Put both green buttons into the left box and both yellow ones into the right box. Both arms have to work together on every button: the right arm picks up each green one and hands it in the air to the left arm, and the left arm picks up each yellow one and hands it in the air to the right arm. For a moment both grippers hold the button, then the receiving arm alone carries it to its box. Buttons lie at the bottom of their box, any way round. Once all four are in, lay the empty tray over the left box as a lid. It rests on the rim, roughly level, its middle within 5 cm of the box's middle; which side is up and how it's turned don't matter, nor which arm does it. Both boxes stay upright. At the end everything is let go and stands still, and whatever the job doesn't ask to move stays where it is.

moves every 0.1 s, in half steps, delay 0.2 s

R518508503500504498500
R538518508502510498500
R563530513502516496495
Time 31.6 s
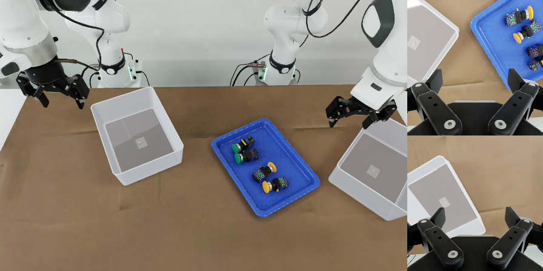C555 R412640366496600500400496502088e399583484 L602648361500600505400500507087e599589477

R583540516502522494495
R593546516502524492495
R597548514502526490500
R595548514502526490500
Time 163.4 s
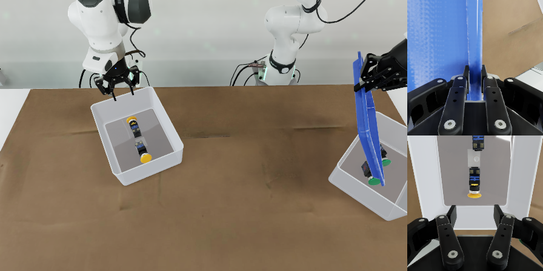C555 R435674409500600499410500456058e419587527 L611631380463592512413461531017e606586485

L586498496502540498490
L584498494502538498490
L576500491502534498490
L564500491502530498490
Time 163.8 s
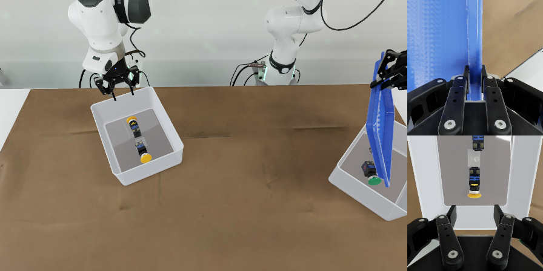C555 R435674409500600499410500456058e419587527 L622631382465592517419461544017e608588481

L554500490502526498490
L544500490502522498490
L537500490502520498490
L529500489502516498490
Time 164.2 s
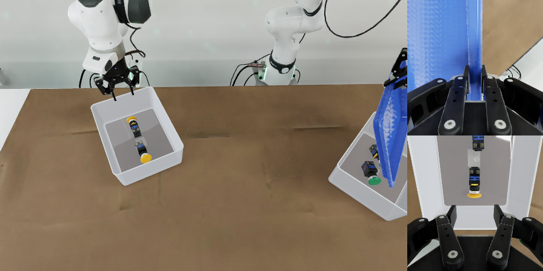C555 R435674409500600499410500456058e419587527 L631631384468592522425461554017e611591475

L527500489502514498490
L526500491502514498490
L528502491502514498490
L528502491502514498490
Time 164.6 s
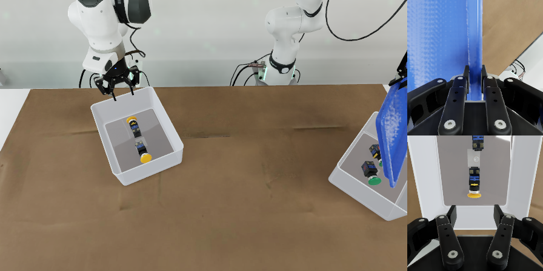C555 R435674409500600499410500456058e419587527 L634631384469592523428461558017e612592473

L524502491502512498490
L518502491502510500490
L513502489502508500490
L511502488502508500490
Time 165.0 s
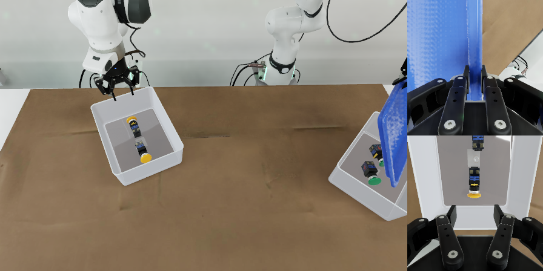C555 R435674409500600499410500456058e419587527 L637631384470592524430462560017e613593472

L509502488502506500490
L509502488502506498490
L509502488
L505498488
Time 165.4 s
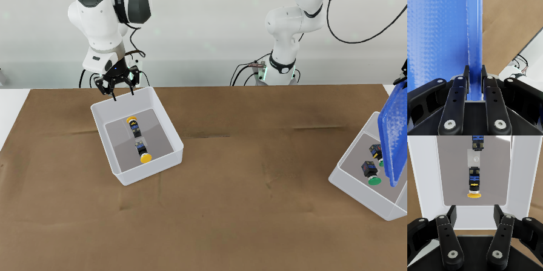C555 R435674409500600499410500456058e419587527 L637631384470592525431461561017e613594471

L502494490
L498490496
L498490500
L498494502
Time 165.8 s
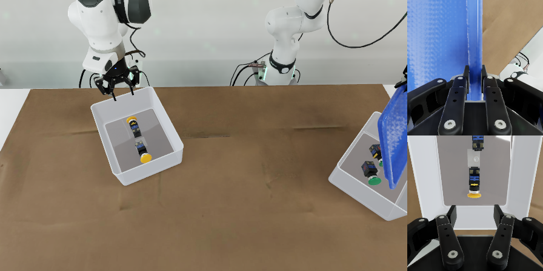C555 R435674409500600499410500456058e419587527 L638632383471592527432461562017e614596468

L498498504
L498500504
L496502504
L496502504
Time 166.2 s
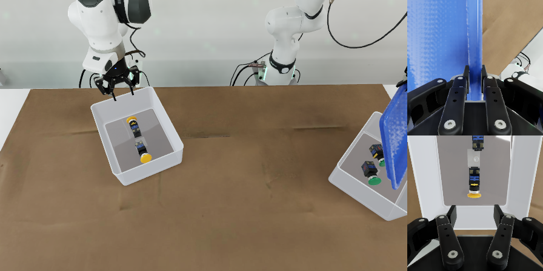C555 R435674409500600499410500456058e419587527 L638631382472592526431462562017e614596468

L498502504
L498502504
L498502504
L498502504
L498500504
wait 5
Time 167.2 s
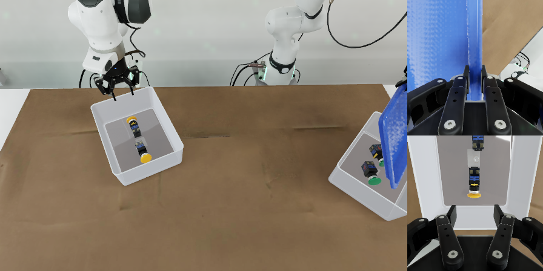C555 R435674409500600499410500456058e419587527 L638631383472592526432461562017e614595468

L511510488496500498490
L521520477494500494490
L540536462488500489490
L554546450487500483490
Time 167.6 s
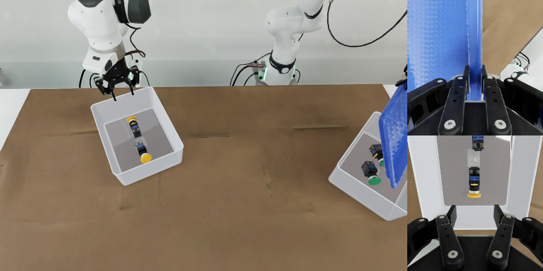C555 R435674409500600499410500456058e419587527 L638631383472593525431462562017e613595469

L556546452487502483490
L550560458483502479490
L544574464479502473490
L529566475481502475490
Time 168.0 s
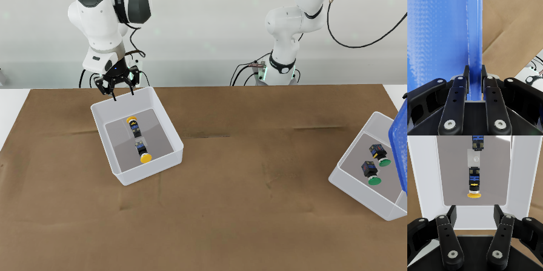C555 R435674409500600499410500456058e419587527 L646638375479596517428473564017e613594470

L498566508479502477490
L477566531477502475490
L468562543477500475490
L456568552475498475490
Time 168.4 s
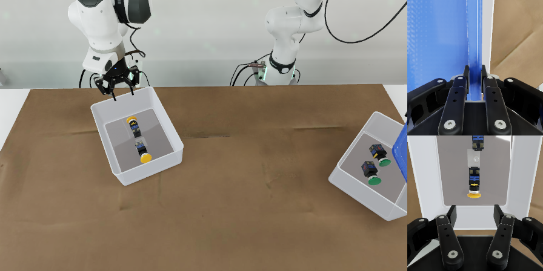C555 R435674409500600499410500456058e419587527 L650649370494600507427491567017e609590478

L454572552471498473490
L460564542473496475490
L462566538473496473490
L468568535471496471490
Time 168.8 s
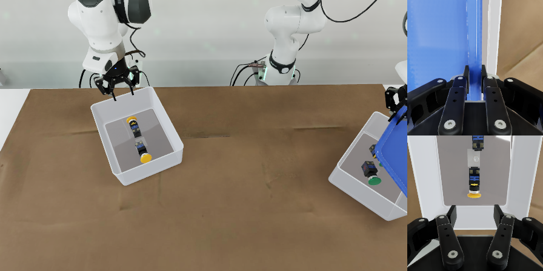C555 R435674409500600499410500456058e419587527 L646659375506600496427507568017e606584493

L477552523473496475490
L477558519473496477490
L485556515473496475490
L492544510477496479490
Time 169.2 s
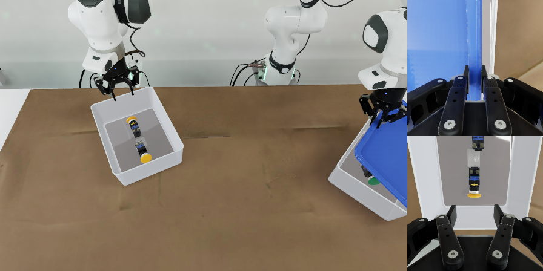C555 R435674409500600499410500456058e419587527 L641671380519597484430525567017e605582505

L494540508479494481490
L502528502481494483490
L508518498481494483490
L510514496485494485490
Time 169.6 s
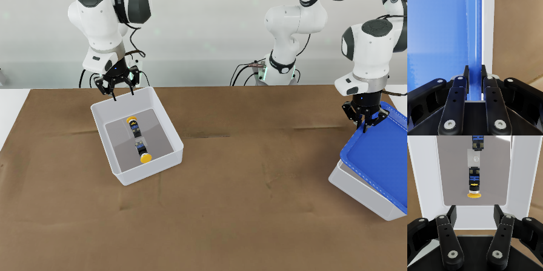C555 R435674409500600499410500456058e419587527 L637683383530592473434540564017e604581510

L510508494486494489490
L512504493488492491490
L512496491490492494490
L515496489490492494490
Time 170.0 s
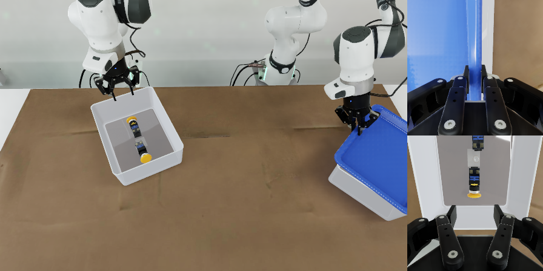C555 R435674409500600499410500456058e419587527 L636688384535588468437547562017e603581510

L513502489492492494490
L512506491492492494490
L512510491492494494490
L512510493494494496490
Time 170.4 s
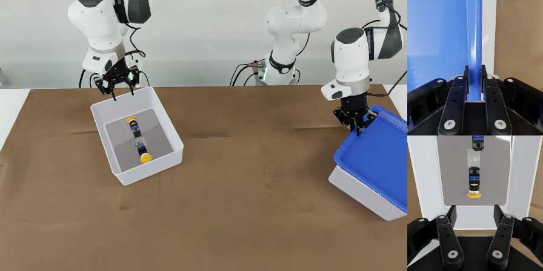C555 R435674409500600499410500456058e419587527 L636688384537586466438551560017e602581510

L512508493496494498490
L510508492498492498490
L510506494500492498490
L510506494500492500490
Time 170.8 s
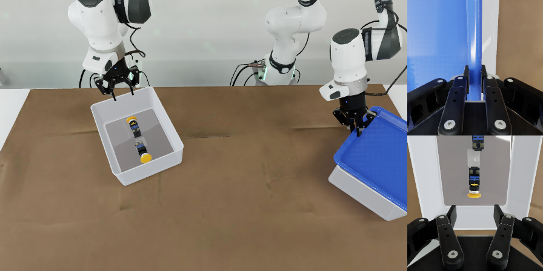C555 R435674409500600499410500456058e419587527 L636688383538585463439553559017e602581510

L510506494500492500490
L510506494500492500490
L510506492
L510506492
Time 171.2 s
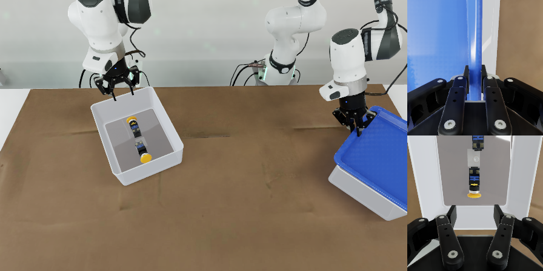C555 R435674409500600499410500456058e419587527 L636688384539584463438554557017e602581510

L508504492
L506502492
L502496490
L502492490
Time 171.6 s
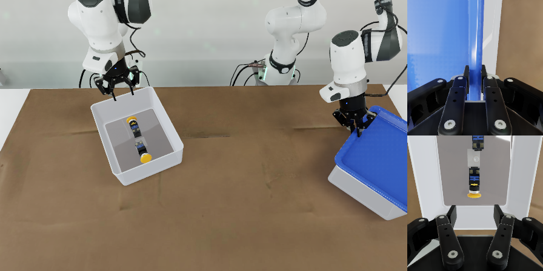C555 R435674409500600499410500456058e419587527 L637690384539585465437553556017e602581509

L502492490500502498519
L502492492500502498519
L500492492500502498519
L500494494500502498512
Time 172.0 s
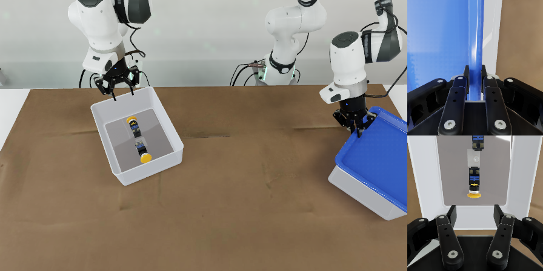C555 R435674409500600499410500456058e419587527 L638690383540585465436553556023e602581508

L498496500
L496500504
L496500504
L496500504
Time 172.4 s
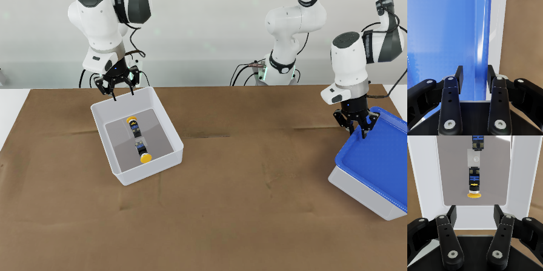C555 R435674409500600499410500456058e419587527 L638689382540584465437554556036e602581508

L498500504
L500500504
L500500504
L491480512
L483462519
L479418525500500502517
L477376527498500502517
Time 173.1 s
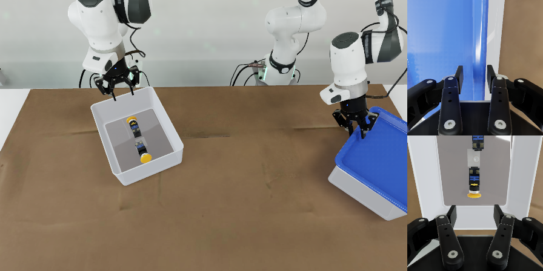C555 R435674409500600499410500456058e419587527 L637689382541584465438554557036e601581510

L481368525498500502524
L487378523496500502513
L491424520498502504507
L493464514
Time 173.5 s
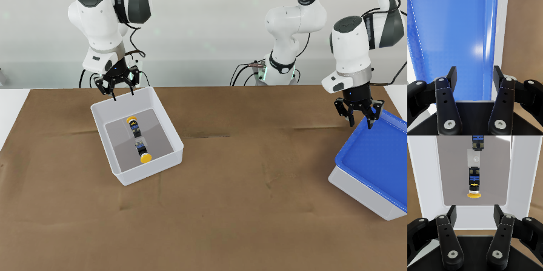C555 R435674409500600499410500456058e419587527 L635672384542584465438555556059e601582518

L496492510500502506500
L496502506502500506500
L496504506502500506500
L496502506
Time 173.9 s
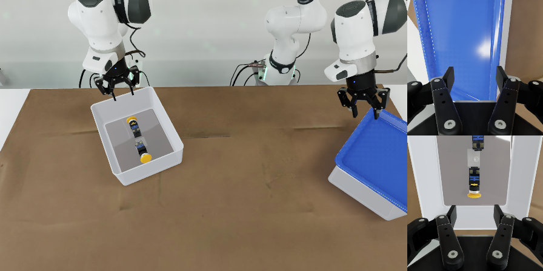C555 R435674409500600499410500456058e419587527 L635667385542583464439555556060e600582523

L498500504
hold
hold
hold
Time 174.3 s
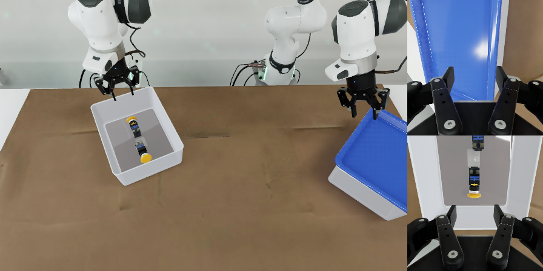C555 R435674409500600499410500456058e419587527 L634668386540585465437553557060e601582523

hold
hold
hold
hold
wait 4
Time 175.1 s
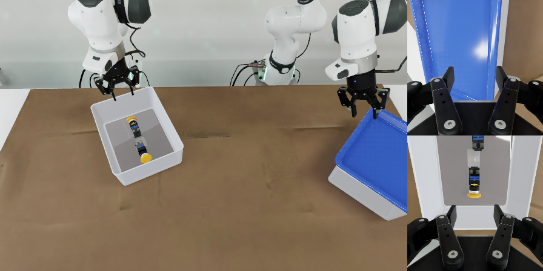C555 R435674409500600499410500456058e419587527 L634668386540585465437553557060e601582523

hold
hold
hold
hold
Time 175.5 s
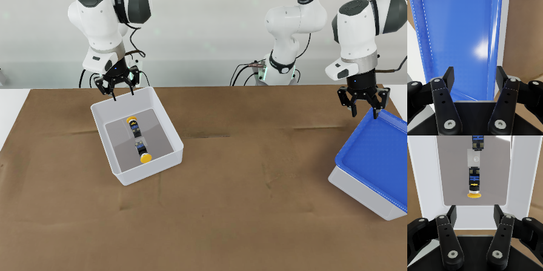C555 R435674409500600499410500456058e419587527 L634668386540585465437553557060e601582523

hold
hold
hold
hold
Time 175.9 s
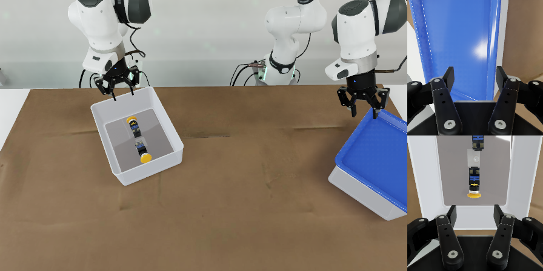C555 R435674409500600499410500456058e419587527 L634668386540585465437553557060e601582523

hold
hold
hold
hold
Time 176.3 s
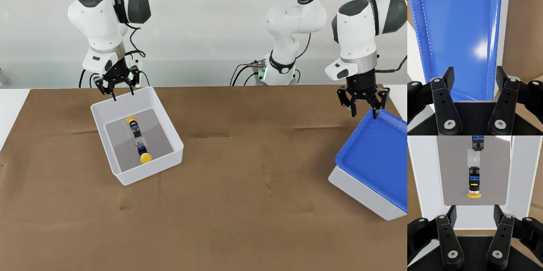C555 R435674409500600499410500456058e419587527 L634668386540585465437553557060e601582523

done
